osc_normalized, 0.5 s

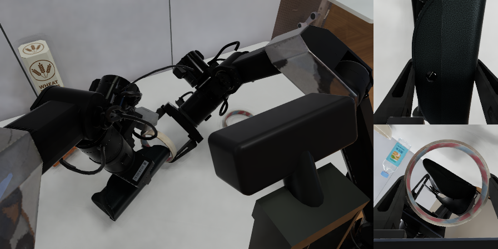R 349 -22 66, -8 85 -52, -70 -42 -58, 85. L 299 55 76, 15 -26 -95, -86 -51 0, 61. Camera -25 105 565, 60 -31 -74, -46 -89 0

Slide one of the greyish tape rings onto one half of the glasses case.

[-0.073, 0.117, 0.004, 0.000, -0.001, 0.005, -0.49, -0.001, -0.004, 0.000, -0.005, -0.003, -0.004, -0.15]
